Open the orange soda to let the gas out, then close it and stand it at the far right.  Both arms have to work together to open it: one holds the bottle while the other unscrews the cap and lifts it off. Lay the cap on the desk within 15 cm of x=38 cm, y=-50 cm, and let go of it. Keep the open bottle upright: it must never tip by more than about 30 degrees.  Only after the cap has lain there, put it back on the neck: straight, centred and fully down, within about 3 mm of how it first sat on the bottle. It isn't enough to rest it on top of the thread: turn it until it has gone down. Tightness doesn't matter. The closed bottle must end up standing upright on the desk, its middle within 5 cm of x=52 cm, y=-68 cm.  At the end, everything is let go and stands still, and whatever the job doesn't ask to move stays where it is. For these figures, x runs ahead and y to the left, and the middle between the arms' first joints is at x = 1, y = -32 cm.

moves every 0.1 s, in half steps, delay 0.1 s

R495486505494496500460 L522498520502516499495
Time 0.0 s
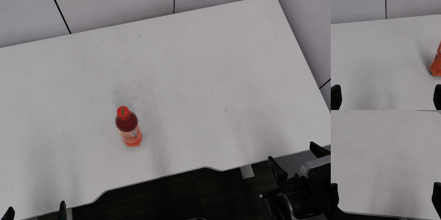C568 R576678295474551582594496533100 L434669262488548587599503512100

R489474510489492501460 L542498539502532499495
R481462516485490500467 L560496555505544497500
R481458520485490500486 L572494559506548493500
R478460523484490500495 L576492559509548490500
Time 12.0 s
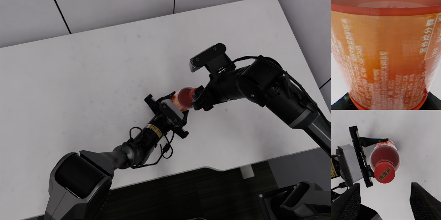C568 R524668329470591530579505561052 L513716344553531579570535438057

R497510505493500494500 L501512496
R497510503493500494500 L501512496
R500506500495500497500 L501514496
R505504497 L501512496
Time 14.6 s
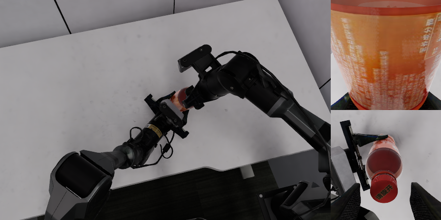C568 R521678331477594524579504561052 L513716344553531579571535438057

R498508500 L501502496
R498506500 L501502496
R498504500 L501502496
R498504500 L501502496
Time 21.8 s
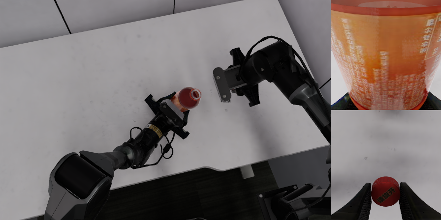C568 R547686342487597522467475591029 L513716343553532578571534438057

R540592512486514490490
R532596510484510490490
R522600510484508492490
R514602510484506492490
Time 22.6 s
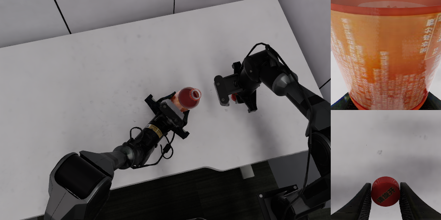C568 R555713344497600507473492596029 L513716343553532578571534438057

R510572494489502495490
R510562494492502498490
R508558494494502499490
R508556494494502499490
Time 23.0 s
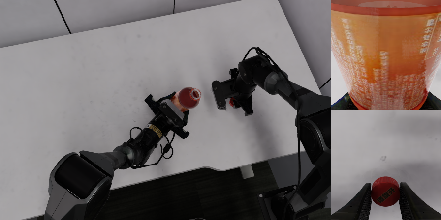C568 R555723344499600502473497596029 L513716343553532578571534438057

R506552493494500499490
R508544492
R508540492
R506536491
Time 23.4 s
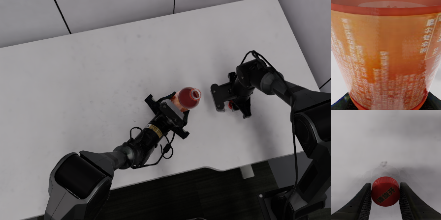C568 R555729344499600501473498596029 L513716343553532578571534438057

R506536491
R506534491
R507534489495502497490
R507528489495502497490
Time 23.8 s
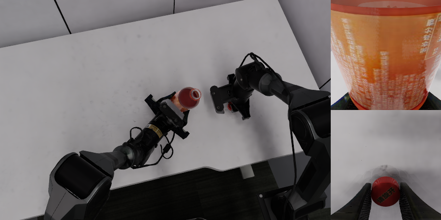C568 R555732344499600501473499596029 L513716343553532578571534438057

R507522489
R506518491
R506516491
R504514491
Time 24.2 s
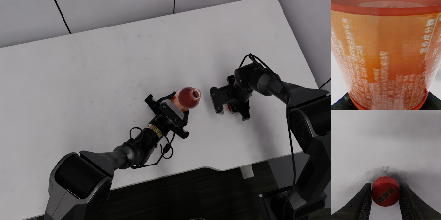C568 R556733344500600500473500596029 L513716343553532578571534438057

R504512493
R504510493
R504510493
R504510493
R504510493
R504510493
R503510495
R503506497
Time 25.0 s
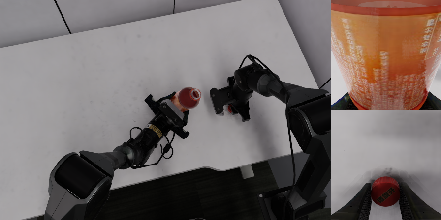C568 R556734343501600500473501596029 L513716343553532578571534438057

hold
hold
R502500500500500500540
R502502500500500500540
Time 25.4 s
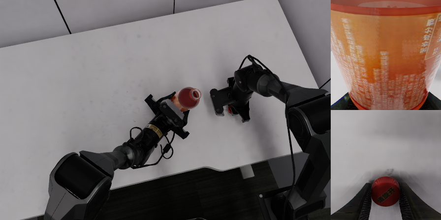C568 R556735343501600499473501596032 L513716343553532578571534438057

R502500500500500500531
R502500500500500500511
hold
hold
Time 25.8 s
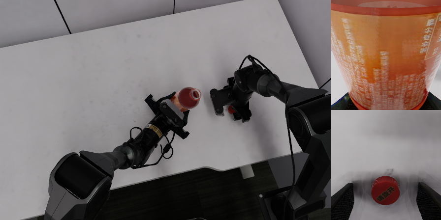C568 R556735343501600499473501596066 L513716343553532578571534438057

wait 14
R500500500500500500495
R500500500500500500495
R500500500500500500493
R500500500500500500493
R500500500500500500493
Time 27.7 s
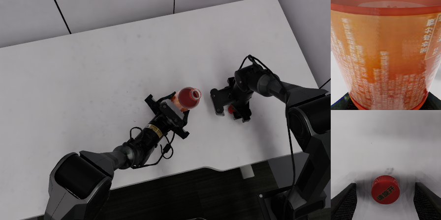C568 R556735343501600499473501596059 L513716343553532578571534438057

R500500500500500500493
R500500500500500500493
R500500500500500500493
R500500500500500500493
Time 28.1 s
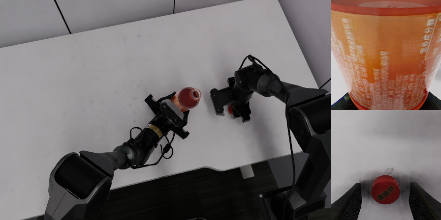C568 R556735343501600499473501596048 L513716343553532578571534438057

R500500500500500500493
R500500500500500500493
R500500500500500500493
R500500500500500500493
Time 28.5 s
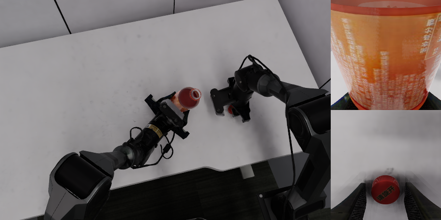C568 R556735343501600499473501596038 L513716343553532578571534438057

R500500500500500500493
R500500500500500500493
R500500500500500500493
R500500500500500500493
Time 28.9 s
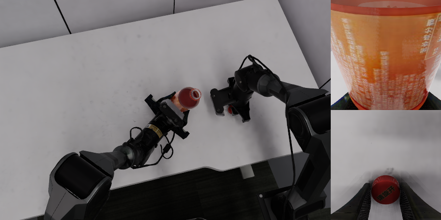C568 R556735343501600499473501596030 L513716343553532578571534438057

R500500500500500500493
R500500500500500500495
R500500500500500500507
hold
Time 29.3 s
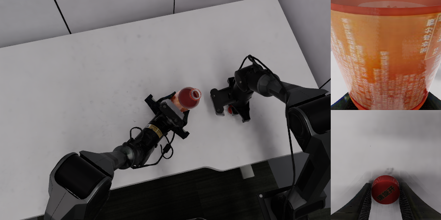C568 R556735343501600499473501596029 L513716343553532578571534438057

hold
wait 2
R498458501502500500490
R497416503
R493380504509502504490
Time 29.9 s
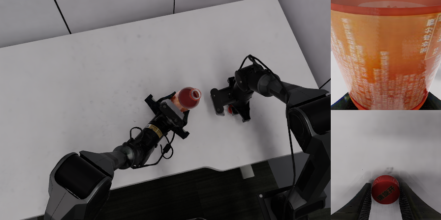C568 R556733343501600500474501596029 L513716343553532578571534438057

R488362505516504508490
R487360501522506510490
R487360495522508512490
R478362490521504514490
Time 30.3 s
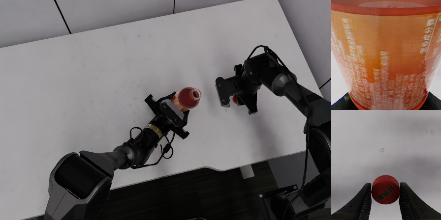C568 R556710344497599510477490597029 L513716343553532578571534438057

R470364486523502514490
R445374488521494516490
R424384491518488519490
R410390487514484518490
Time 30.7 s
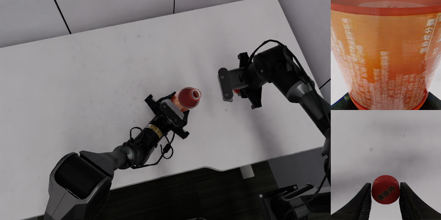C568 R551693343492598520476478595029 L513716343553532578571534438057

R405392482512482519490
R403400467512480519490
R402406454510476517490
R422436451508478510490
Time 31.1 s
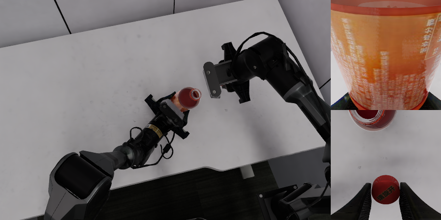C568 R537678341482595525468470590029 L513716343553532578571534438057

R443460455505482505490
R462478462503486503490
R472482470503488503490
R479482476504490501490
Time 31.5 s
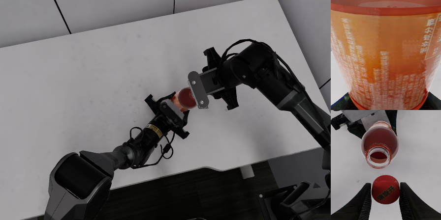C568 R527674335477594525459468585029 L513716343553532578571534438057

R483484479504492501490
R484486481504492501490
R486486482504494501490
R486486482504494501490
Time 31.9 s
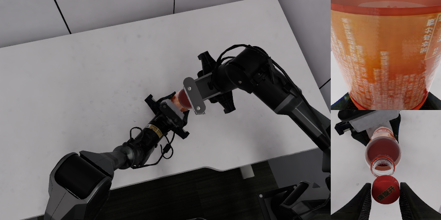C568 R524673332477594525455467583029 L513716343553532578571534438057

R487486484503494503490
R493486488
R496488491
R498488493
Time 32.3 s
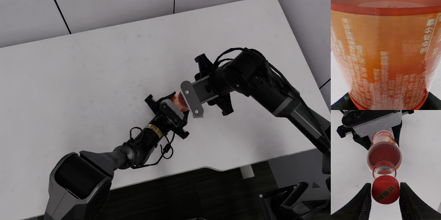C568 R523673331476594525453467582029 L513716343553532578571534438057

R498488493
R495488495
R496488493
R495488495
R495488495
R497488495
R497488495
R495488495
R496488493
R496488493
R497488495
R497488495
R497488495
R496488493
R496488493
R497490495
R494502499500498498490
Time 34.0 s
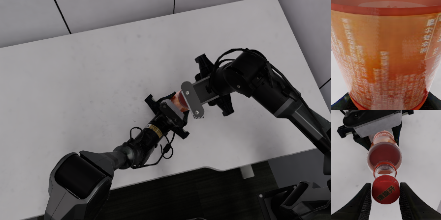C568 R523673330476594525453466582029 L513716343553532578571534438057

R492510500499498498490
R491516502497498495490
R493514502
R493514504
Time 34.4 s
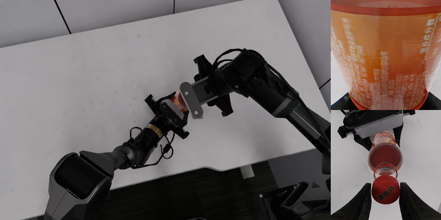C568 R523674330477594524452467582029 L513716343553532578571534438057

R491514504
R491516504
R490520506
R490520506
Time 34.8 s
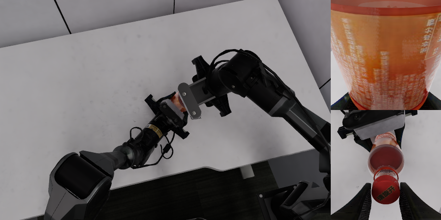C568 R522676331477594524452468581029 L513716343553532578571534438057

R493516504
R495508503
R496506501
R498504501
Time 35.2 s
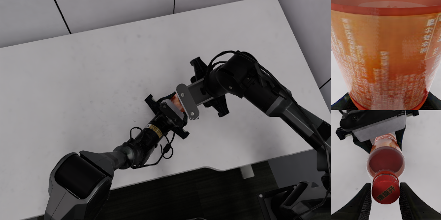C568 R521677331477595524451468581029 L513716343553532578571534438057

R498504501
R496504501
R498504501
R498504501
R498504501
R498504501
R496504501
R498504501
R498504501
R498504501497516505490
R498504501492532508490
R498504501489544512490
R498502501488548514490
R498502500481570520490
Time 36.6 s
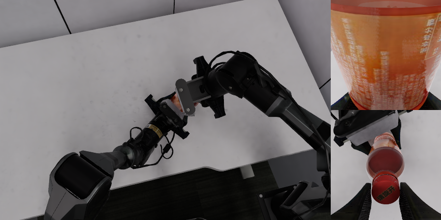C568 R521678331477594524467470589029 L513716343553532578571534438057

R498502500475590525490
R498502500472606528490
R498502500470612529490
R498500500470612529490
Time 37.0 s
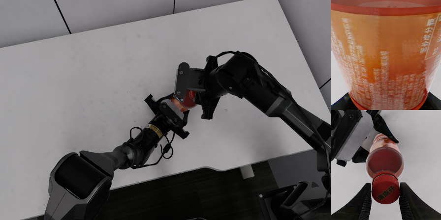C568 R521677331477594524525482595029 L513716343553532578571534438057

R500500500470612529490
R500500500478576521490
R500500500489544512490
R500500502494522507490
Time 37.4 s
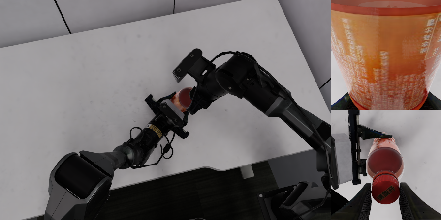C568 R521677331478595524563496577029 L513716343554532578570534438057

R498500501495516505490
R498500501497512503490
R498500501497510503490
R498500501497508503490
